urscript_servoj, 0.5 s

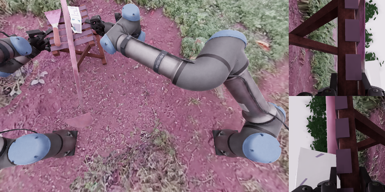R joints -36 -150 -40 -170 254 -91, 641 309 224, 34 94 0, 0 0 -100, 27. L joints 101 -72 114 -41 -216 90, 580 504 221, 74 -68 0, 0 -1 100, 27. Camera 74 3 750, 27 0 -96, 0 -100 0
servoj([-0.6244, -2.6195, -0.6969, -2.9612, 4.4396, -1.5828]) # right
rq_move(176) # right
servoj([1.7659, -1.2639, 1.9968, -0.7207, -3.7774, 1.5718]) # left
rq_move(177) # left

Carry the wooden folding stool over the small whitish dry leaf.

servoj([-0.6312, -2.6327, -0.6865, -2.9690, 4.4313, -1.5854]) # right
rq_move(255) # right
servoj([1.7682, -1.2548, 2.0050, -0.7400, -3.7817, 1.5717]) # left
rq_move(255) # left
